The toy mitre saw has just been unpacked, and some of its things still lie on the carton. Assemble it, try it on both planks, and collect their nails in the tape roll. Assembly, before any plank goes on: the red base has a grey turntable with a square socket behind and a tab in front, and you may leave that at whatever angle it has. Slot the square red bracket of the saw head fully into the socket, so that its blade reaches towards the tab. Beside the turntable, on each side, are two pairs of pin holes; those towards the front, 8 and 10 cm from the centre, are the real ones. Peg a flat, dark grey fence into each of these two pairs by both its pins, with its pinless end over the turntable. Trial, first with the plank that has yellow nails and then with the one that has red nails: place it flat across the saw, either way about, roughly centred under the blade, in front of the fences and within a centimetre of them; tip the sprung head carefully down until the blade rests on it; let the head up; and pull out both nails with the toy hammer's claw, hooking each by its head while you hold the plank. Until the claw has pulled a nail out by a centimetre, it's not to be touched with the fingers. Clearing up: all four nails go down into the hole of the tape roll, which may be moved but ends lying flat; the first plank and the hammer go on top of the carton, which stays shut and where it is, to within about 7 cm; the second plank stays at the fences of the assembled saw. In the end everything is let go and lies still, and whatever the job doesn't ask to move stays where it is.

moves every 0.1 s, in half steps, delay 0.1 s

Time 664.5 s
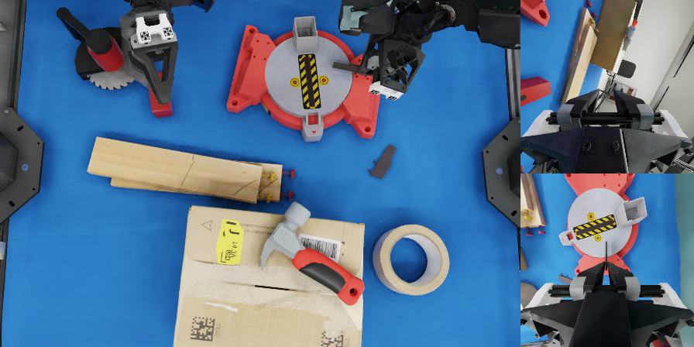C577 R545680338467594508521499598003 L466653310526530408530407478029

R509518493
R509516493
R509516493
R509512493
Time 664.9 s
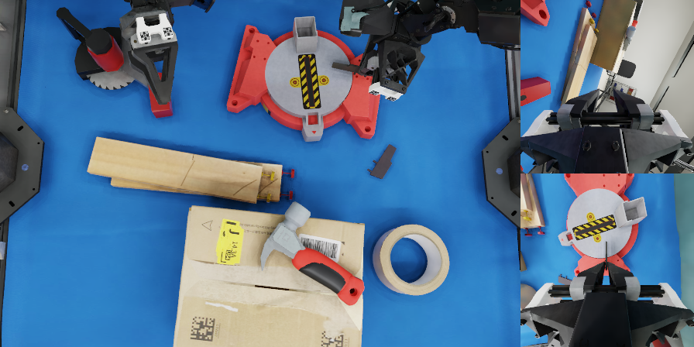C577 R545680338467594509521499598003 L466653310526530408530407478029

R509514493
R509512493
R509512493
R509512493
R509512493
R509512493
R509512493
R509512493
R508510494
R506508495
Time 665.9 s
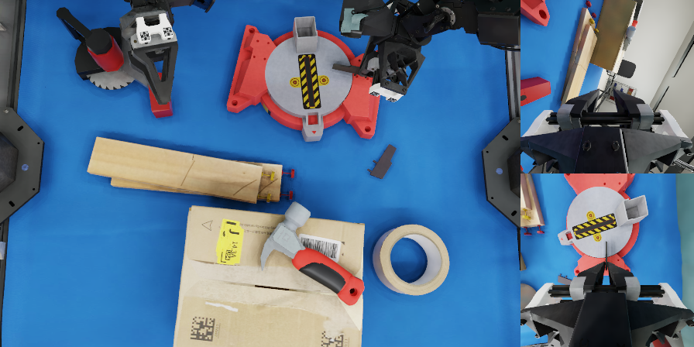C577 R546681338467594508521499598003 L466653310526530408530407478029

R506508495
R506508495
R506508495
R506508495
R506508495
R506508495
R506508495
R506508495
R505506496
R505506496
R505506496
R505506496
R505506496
R505506496
R505506496
R505506496
R506506495
R509506493
R511508491
R511508491
R509506493
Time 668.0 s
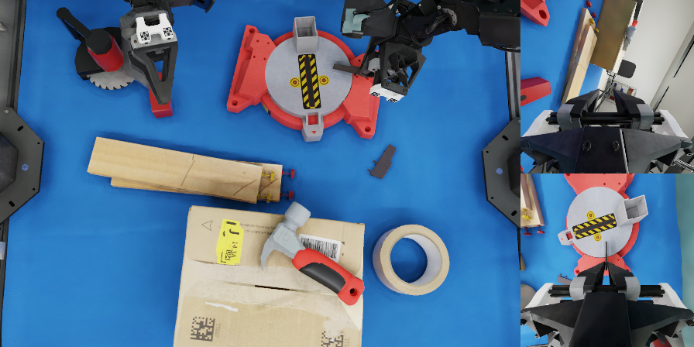C577 R546681338466594509521498598003 L466653310526530408530407478029

R509506493
R508506494
R508506494
R508506494
R508506494
R508506494
R508506494
R503502498
